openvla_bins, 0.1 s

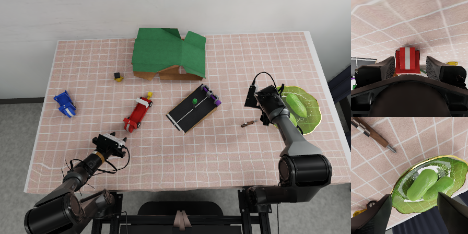R 394 -23 861, 47 20 86, 27 -96 7, 64. L -240 88 895, 36 -45 82, -90 -41 17, 49. Camera 915, -2 -37 -93

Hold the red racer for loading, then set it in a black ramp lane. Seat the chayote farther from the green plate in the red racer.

136 124 127 132 128 142 164 128 128 128 128 127 129 128
